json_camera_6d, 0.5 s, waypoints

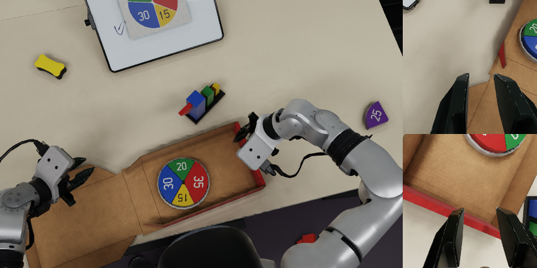R 88 25 888, -49 36 80, -73 -67 -14, 32. L -232 64 839, 54 -36 76, 74 64 -23, 23. Camera 929, 0 -31 -95
{"right": {"position": [0.088, 0.025, 0.888], "rotation": [-0.489, 0.645, -0.588, -0.725, -0.675, -0.138], "gripper": 0.032}, "left": {"position": [-0.232, 0.064, 0.839], "rotation": [0.399, -0.681, -0.614, 0.737, 0.636, -0.226], "gripper": 0.023}}

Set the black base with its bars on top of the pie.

{"right": {"position": [0.064, -0.004, 0.888], "rotation": [-0.685, 0.096, -0.723, -0.116, -0.993, -0.021], "gripper": 0.032}, "left": {"position": [-0.232, 0.059, 0.831], "rotation": [0.375, -0.665, -0.646, 0.743, 0.632, -0.220], "gripper": 0.023}}
